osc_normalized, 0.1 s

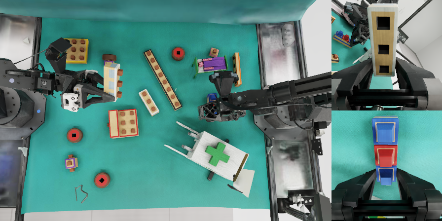R -15 -231 31, 0 0 -100, 7 -100 0, 30. L 6 105 241, -17 -99 -1, -69 11 72, 31. Camera -145 -12 826, 18 -5 -98, 0 -100 5

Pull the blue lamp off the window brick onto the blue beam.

[0.000, -0.008, -0.007, -0.004, 0.000, 0.000, -0.45, 0.041, -0.027, -0.007, -0.026, 0.053, -0.002, 1.00]
